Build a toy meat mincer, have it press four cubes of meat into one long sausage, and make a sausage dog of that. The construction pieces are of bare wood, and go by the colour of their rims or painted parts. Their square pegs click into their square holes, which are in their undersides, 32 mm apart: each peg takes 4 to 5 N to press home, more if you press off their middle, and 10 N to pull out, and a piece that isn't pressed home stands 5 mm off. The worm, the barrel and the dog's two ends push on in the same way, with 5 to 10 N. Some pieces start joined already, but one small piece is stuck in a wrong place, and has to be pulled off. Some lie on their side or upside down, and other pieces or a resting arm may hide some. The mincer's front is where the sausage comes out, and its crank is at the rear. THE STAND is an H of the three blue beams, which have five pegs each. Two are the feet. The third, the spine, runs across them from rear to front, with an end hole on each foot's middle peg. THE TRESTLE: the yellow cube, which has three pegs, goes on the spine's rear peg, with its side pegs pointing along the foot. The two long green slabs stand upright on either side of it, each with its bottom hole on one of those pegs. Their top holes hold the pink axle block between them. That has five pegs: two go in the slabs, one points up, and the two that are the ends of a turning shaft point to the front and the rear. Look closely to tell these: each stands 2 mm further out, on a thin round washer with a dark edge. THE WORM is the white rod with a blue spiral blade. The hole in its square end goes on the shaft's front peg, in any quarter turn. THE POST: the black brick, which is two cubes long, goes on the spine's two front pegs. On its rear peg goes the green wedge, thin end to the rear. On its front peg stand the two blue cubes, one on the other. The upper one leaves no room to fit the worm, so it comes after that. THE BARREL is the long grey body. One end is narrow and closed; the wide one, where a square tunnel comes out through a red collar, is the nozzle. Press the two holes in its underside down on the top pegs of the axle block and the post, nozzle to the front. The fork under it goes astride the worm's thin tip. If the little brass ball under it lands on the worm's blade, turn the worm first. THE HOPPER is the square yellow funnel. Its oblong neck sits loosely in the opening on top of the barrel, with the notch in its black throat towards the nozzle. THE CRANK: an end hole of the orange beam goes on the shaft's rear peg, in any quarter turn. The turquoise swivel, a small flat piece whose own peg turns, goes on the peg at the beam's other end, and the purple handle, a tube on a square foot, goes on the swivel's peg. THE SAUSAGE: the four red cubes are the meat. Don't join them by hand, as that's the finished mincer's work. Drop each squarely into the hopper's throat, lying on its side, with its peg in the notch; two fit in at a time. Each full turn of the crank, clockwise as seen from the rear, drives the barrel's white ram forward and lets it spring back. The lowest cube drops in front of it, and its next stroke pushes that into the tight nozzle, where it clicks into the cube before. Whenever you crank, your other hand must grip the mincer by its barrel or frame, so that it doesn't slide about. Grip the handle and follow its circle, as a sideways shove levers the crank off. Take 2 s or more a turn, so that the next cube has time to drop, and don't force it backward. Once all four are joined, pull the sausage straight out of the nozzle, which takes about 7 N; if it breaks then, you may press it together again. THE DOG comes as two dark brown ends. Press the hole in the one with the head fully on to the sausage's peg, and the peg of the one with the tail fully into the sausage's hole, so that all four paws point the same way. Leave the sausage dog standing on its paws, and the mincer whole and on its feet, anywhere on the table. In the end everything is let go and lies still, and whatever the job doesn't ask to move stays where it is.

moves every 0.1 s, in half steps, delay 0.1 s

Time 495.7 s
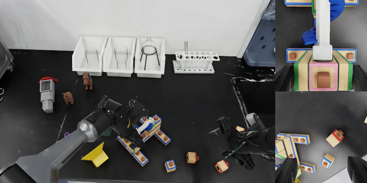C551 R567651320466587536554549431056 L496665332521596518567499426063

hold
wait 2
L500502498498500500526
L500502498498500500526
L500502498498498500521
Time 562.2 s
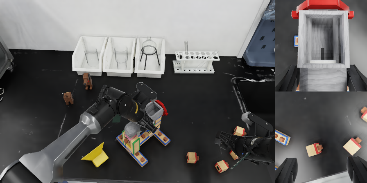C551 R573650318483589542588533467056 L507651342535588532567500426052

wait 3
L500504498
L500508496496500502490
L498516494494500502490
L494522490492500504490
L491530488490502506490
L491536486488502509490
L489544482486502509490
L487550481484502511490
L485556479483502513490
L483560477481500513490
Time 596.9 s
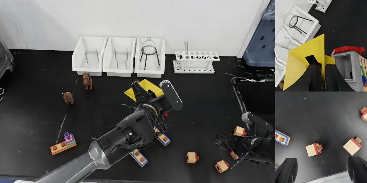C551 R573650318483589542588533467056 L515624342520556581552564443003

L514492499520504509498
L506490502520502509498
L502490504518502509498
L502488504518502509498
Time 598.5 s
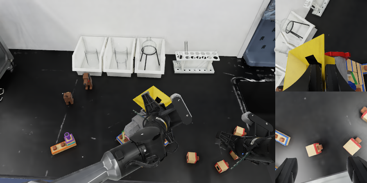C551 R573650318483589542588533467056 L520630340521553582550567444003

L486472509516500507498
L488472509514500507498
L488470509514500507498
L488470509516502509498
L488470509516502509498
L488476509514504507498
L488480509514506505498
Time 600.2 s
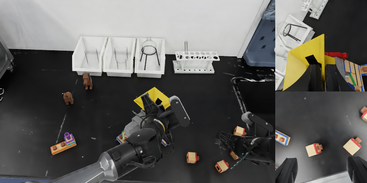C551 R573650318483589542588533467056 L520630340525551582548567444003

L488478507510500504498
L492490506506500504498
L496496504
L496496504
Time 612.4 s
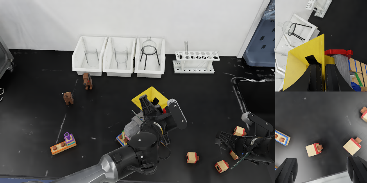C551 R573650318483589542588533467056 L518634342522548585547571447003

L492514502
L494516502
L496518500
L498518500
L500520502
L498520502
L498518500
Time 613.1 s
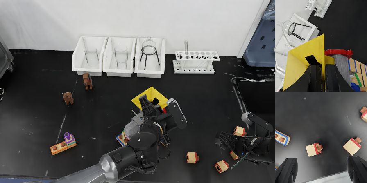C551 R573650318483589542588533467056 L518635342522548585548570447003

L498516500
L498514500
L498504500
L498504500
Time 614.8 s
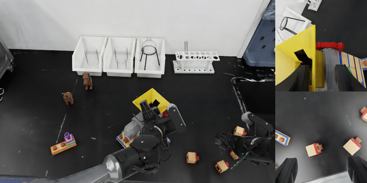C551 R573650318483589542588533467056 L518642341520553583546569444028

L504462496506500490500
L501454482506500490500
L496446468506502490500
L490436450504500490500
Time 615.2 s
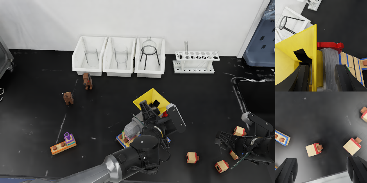C551 R573650318483589542588533467056 L518642340520553582547569444028

L485426439506500490500
L465422442503496488500
L446426451503492488500
L423438472501486486500
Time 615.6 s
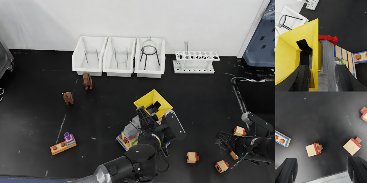C551 R573650318483589542588533467056 L514637331521555581549566443028

L409450488499480488500
L406458496499480486500
L428460503501482488500
L434460505503484486500
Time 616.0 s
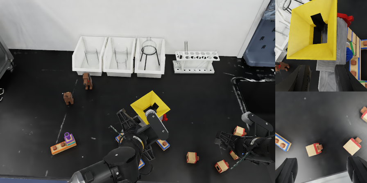C551 R573650318483589542588533467056 L500636329514558580557561446028

L426462506503482486500
L412466506501480486500
L430464505503484488500
L430466503503482486505
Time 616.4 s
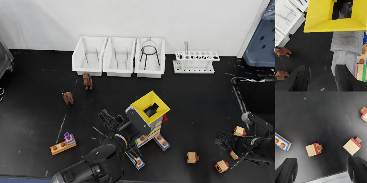C551 R573650318483589542588533467056 L488636329508561579566556450028

L424468504503480486505
L414470504503476486500
L432470505503480488500
L432472503503480488500
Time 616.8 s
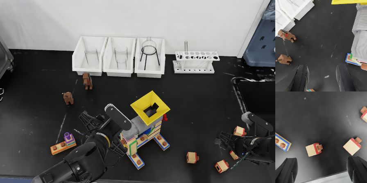C551 R573650318483589542588533467056 L475636328501563578574552457032

L426476502503478486500
L416478502503474486500
L440476503506480490500
L442478501506480490500
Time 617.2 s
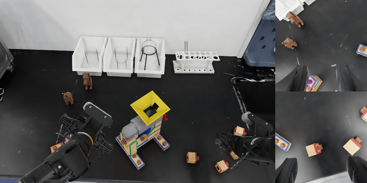C551 R573650318483589542588533467056 L463636327494565576582546467032

L434480499505476488500
L426480500503474486500
L422482498503470486505
L420486496503468486505
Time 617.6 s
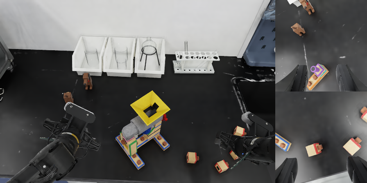C551 R573650318483589542588533467056 L451637326486567573589540480035

L432486497503474488500
L432488495503472486500
L428490491503468486500
L442488495504474490500
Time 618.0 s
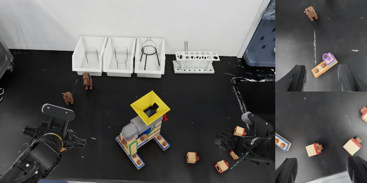C551 R573650318483589542588533467056 L439639323478571567594533496037

L439492491503472488500
L433496489501468486500
L450492494503476488500
L449496490503472488505
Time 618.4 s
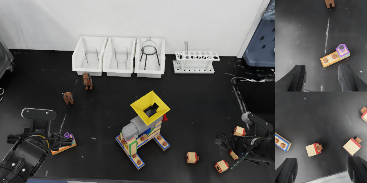C551 R573650318483589542588533467056 L428641320471575560596526513037

L445498489501470486505
L456496492503476488500
L462498494503478488500
L466498494504478490500
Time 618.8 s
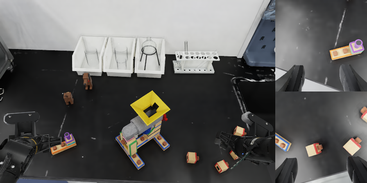C551 R573650318483589542588533467056 L421644316468578553594520527041

L466498496502478490500
L474494499504484492500
L480494501504486494500
L484494505504488494500
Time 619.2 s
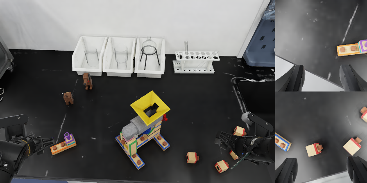C551 R573650318483589542588533467056 L416646314466581548591516538041

L484496505504490494500
L486496505504490494500
L486498507502490494500
L486498507502490494500
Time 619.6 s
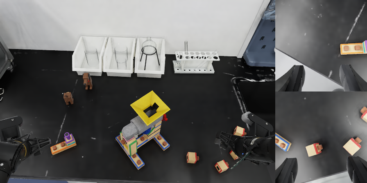C551 R573650318483589542588533467056 L414647312466583545589513544041

L486498507502492494500
L490494510504494496500
L495492514
L499492516
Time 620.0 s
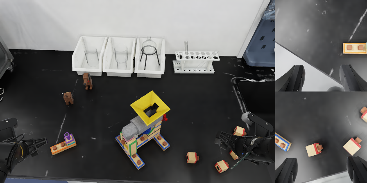C551 R573650318483589542588533467056 L412648311466584543587510549041

L499492516
L499492516
L499490516
L499490516
L499490516
L499490516
L499490516
L499490516
L499488514
L499488512
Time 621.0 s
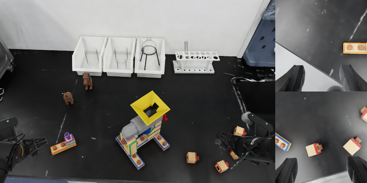C551 R573650318483589542588533467056 L412648311466584542587510549041

L500490510
L500490510
L500490510
L498490510
L498490510
L500490510
L500490510
L500490510
L500490508
L500490508
L488504499502488492506
L477520489497476484506
L475532483495466476505
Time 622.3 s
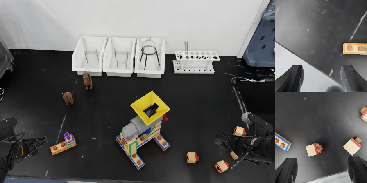C551 R573650318483589542588533467056 L411649311467586540584508553046

L479538479493464472500
L485542479490464468500
L493544478490464466500
L499544480490464464505
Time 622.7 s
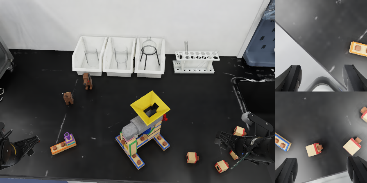C551 R573650318483589542588533467056 L407656308474592529572498570048

L505544482490464464505
L509542484490464462506
L513540485492464462500
L515536487494464462500
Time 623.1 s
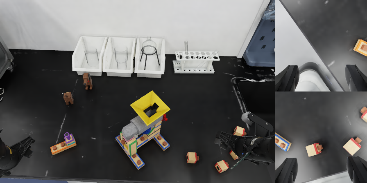C551 R573650318483589542588533467056 L406662305486597520555491583056

L518534489494464460500
L522532491494464460505
L526530495494464458505
L530526499494464458500
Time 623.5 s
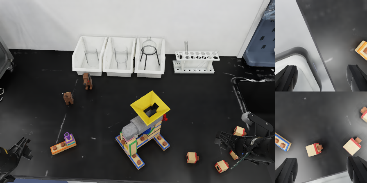C551 R573650318483589542588533467056 L407667305500599517535485592060

L534524502496464456500
L534518506496466456500
L535514510498470458500
L535508510498476464500
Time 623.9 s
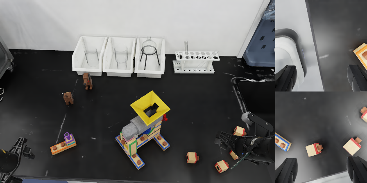C551 R573650318483589542588533467056 L408672306515598516514482597060

L533502510499480470500
L533498512499482470500
L533498512499482470500
L531494511501486474500
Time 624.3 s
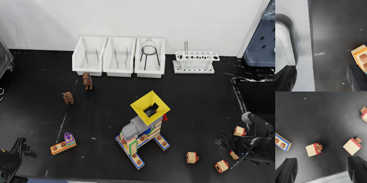C551 R573650318483589542588533467056 L410674308524596516502483598060

L530492509501488476500
L528490507501490478500
L528488505501492482500
L526488503501496484500
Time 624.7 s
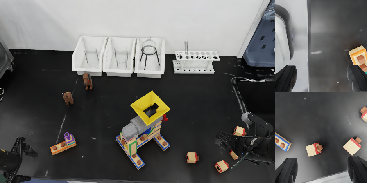C551 R573650318483589542588533467056 L410675309528594518496483598060

L526486501501498486500
L526486501501498486500
L526486501501498486500
L526486501501498486500
L526486501501498486500
L526486501501498486500
L522488501502498490500
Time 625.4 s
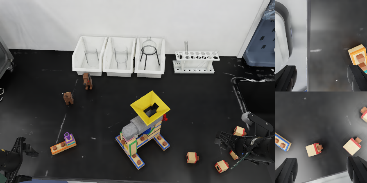C551 R573650318483589542588533467056 L412675309531593518494483598060

L514490501500500494500
L506494500
L504494500
L506496500
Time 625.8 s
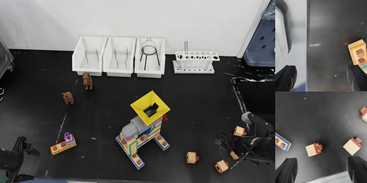C551 R573650318483589542588533467056 L413674309533593518494483598060

L506496500
L506496500
L504496500
L504496500
L504498500
L504498500
L504498500
L504498500
L504498500
L504498500
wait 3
L502498502502498498500
L502496506502496496500
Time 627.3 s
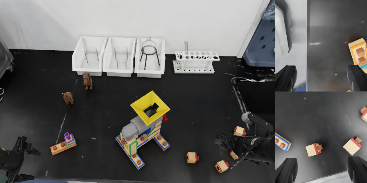C551 R573650318483589542588533467056 L414674309534592518494483598060

L505498514501490488500
L507500522501484480500
L508506532499478470500
L510510540498474466500
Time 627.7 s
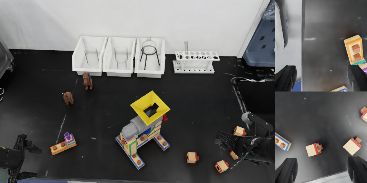C551 R573650318483589542588533467056 L415673313540589521486483598060

L504514548496472462500
L501516554496470462500
L497518554496472464500
L496516546499476470500
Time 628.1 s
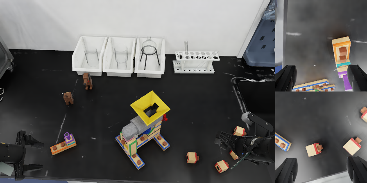C551 R573650318483589542588533467056 L415676321552581527468489594060

L496512538499480476500
L497508526499486482500
L499506522499490484500
L503506518499492486500
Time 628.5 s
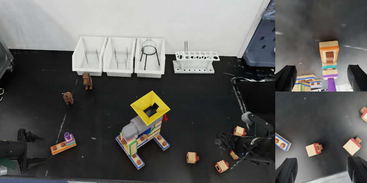C551 R573650318483589542588533467056 L414679326558576530460494591060

L505506516499492486500
L507506514499492486500
L507504512499494488500
L508502510500496490500
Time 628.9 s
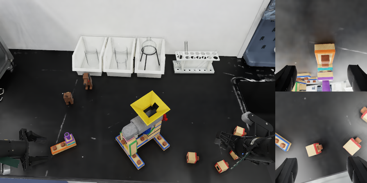C551 R573650318483589542588533467056 L415681328561573532457497590060

L510500508500498490500
L510498506500498492500
L508496504502500494500
L508494504
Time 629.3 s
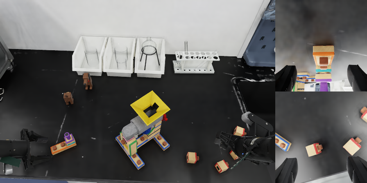C551 R573650318483589542588533467056 L415682329562572532456498590060

L506494502
L506494502
L506494502
L506494502
L506494502
L506494500
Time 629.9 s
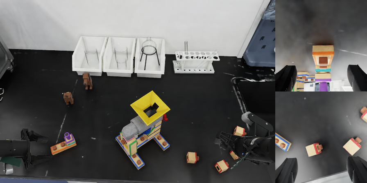C551 R573650318483589542588533467056 L415682329562571532456498590060

L506496500
L506496498
L504496498
L504496496
L504496498
L506500498
L506504498498500498500
L508512502
L512520505
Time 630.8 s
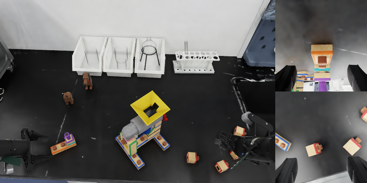C551 R573650318483589542588533467056 L416682330563571532456498590060

L514526507
L516526505
L518522503498498498500
L514516499
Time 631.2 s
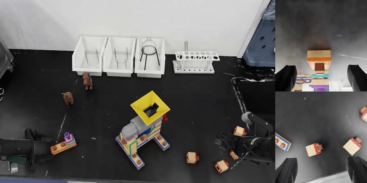C551 R573650318483589542588533467056 L418685332563571533455498589060

L514514497
L514514497
L516516497
L514514497
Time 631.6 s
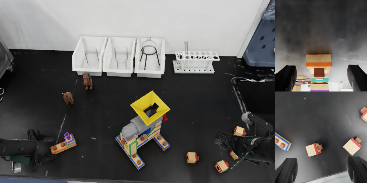C551 R573650318483589542588533467056 L419687333562571533454499589060

L512510495
L510508496
L508506494
L508506494
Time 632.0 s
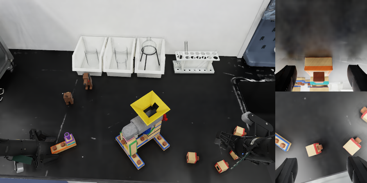C551 R573650318483589542588533467056 L420688333562571533454498589060

L508506492
L506504492
L506504492
L506504492
L506504492
L506504492
L506504492
L504502494
L502500496
